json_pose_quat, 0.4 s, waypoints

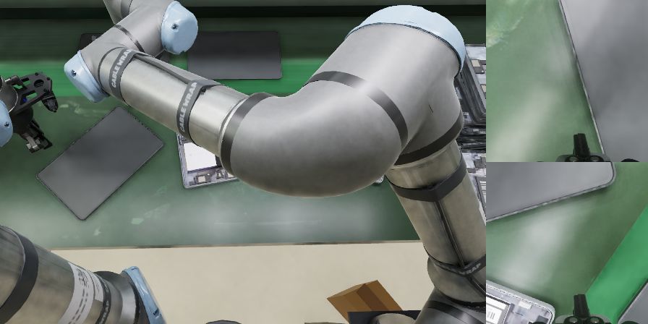R 606 193 48, 0 -1 -100, 85 53 -1, 0. L 449 439 48, 0 0 -100, -84 -54 0, 0. Camera 80 -4 747, 41 -2 -91, -2 -100 1
{"right": {"position": [0.606, 0.193, 0.048], "rotation": [0.000, -0.483, -0.876, 0.005], "gripper": 0.000}, "left": {"position": [0.449, 0.439, 0.048], "rotation": [0.002, 0.877, -0.480, 0.000], "gripper": 0.000}}

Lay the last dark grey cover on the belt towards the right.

{"right": {"position": [0.588, 0.200, 0.049], "rotation": [-0.001, -0.448, -0.894, 0.001]}, "left": {"position": [0.414, 0.434, 0.048], "rotation": [0.002, 0.894, -0.449, 0.000]}}
